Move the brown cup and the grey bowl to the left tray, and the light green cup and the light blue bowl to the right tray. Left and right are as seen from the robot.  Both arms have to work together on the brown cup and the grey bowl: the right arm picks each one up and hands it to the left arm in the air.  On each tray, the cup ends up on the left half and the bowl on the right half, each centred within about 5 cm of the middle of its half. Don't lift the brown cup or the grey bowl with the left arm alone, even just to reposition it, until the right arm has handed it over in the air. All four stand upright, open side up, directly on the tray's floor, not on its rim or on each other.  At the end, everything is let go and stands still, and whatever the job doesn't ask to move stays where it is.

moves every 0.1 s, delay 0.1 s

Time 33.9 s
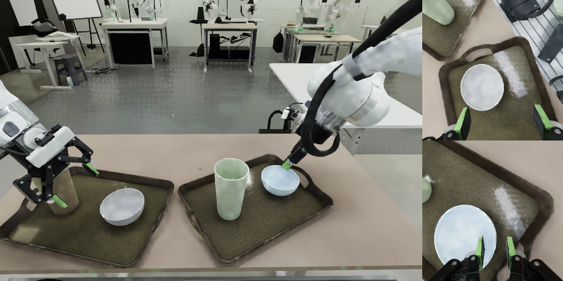C533 R565619398455589501543521588040e605507292 L429600347544590501458522412087e380519230

R512459498499499500540
R507466497500500500533
R506471497500500500524 Le506499500
R503486497500500500515e502500493 Le506499500
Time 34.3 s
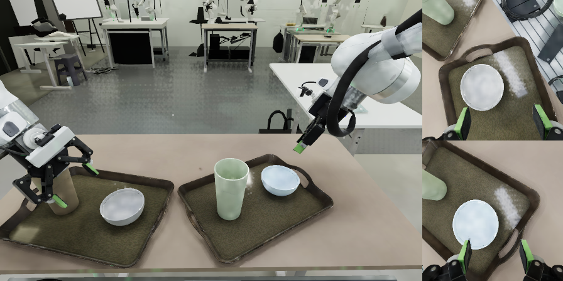C533 R570603398454589501543521588076e615508285 L429600347544590501458522412087e380519230

R500496498499499500506e497499498
R498502498
R498501499
hold
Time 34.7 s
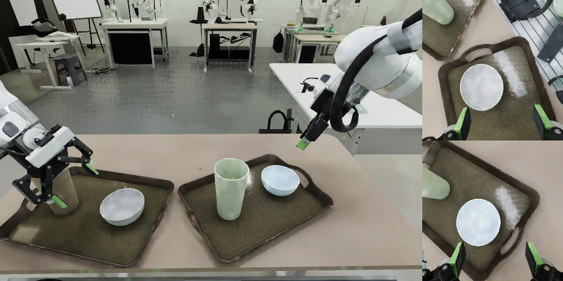C533 R570601398455589500543521588087e615508284 L429600347544590501458522412087e381519230

hold
hold
hold
hold
